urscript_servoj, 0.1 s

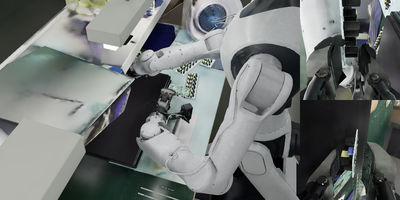R joints -48 -80 44 -65 -132 -22 38, 630 -97 83, 84 2 -55, 54 1 84, 27. L joints 65 -52 -37 -86 141 23 51, 308 5 161, 0 -100 0, 0 0 -100, 16. Camera 90 878 1044, 23 -66 -72, -94 -33 0
servoj([-0.8353, -1.4028, 0.7624, -1.1358, -2.2984, -0.3833, 0.6715]) # right
rq_move(197) # right
servoj([1.1301, -0.9059, -0.6478, -1.5061, 2.4558, 0.3991, 0.8942]) # left
rq_move(221) # left

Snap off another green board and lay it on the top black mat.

servoj([-0.9104, -1.3513, 0.7740, -1.3194, -2.2799, -0.4399, 0.7561]) # right
rq_move(190) # right
rq_move(255) # left
